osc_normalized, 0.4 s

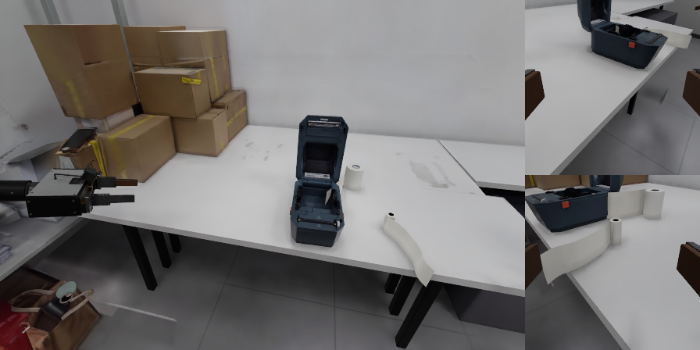R 457 -560 139, 73 66 -18, 67 -74 -2, 74. L 606 313 199, 32 -92 -22, -93 -35 10, 74. Base. Camera 124 0 534, 85 0 -52, 0 -100 0

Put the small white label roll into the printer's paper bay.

[0.000, 0.000, 0.000, 0.000, 0.000, 0.000, -1.00, 0.000, 0.000, 0.000, 0.000, 0.000, 0.000, -1.00, 0.097, 0.069, 0.000]
